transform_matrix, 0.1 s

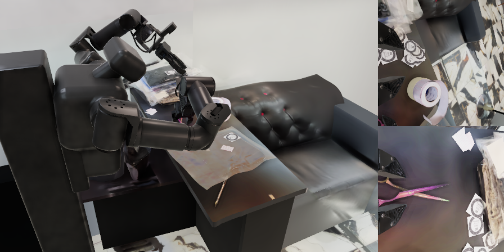R 341 226 20, 6 53 -84, 99 -12 0, 45. L 403 398 211, 66 -24 -71, -34 -94 0, 45. Camera -24 -1018 844, 26 80 -54, 95 -30 0
right matrix: 0.099 0.993 0.063 0.341 0.839 -0.117 0.531 0.226 0.535 0.000 -0.845 0.020; gripper: 0.045
left matrix: 0.666 -0.340 0.664 0.403 -0.241 -0.940 -0.240 0.398 0.706 0.000 -0.708 0.211; gripper: 0.045

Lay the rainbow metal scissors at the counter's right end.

right matrix: 0.098 0.993 0.064 0.342 0.839 -0.117 0.531 0.226 0.535 0.002 -0.845 0.017; gripper: 0.044
left matrix: 0.666 -0.340 0.663 0.403 -0.241 -0.940 -0.240 0.398 0.705 -0.001 -0.709 0.211
